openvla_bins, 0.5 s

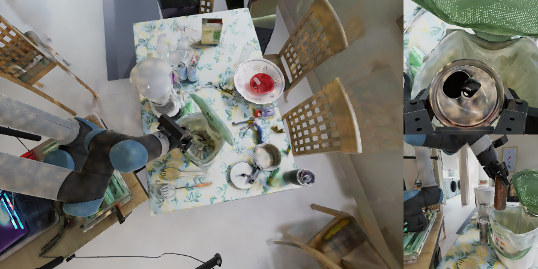R -72 -5 647, 38 -21 90, 73 66 -15, 53. Camera 1013, 1 -24 -97

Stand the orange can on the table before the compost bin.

74 169 130 128 128 128 40
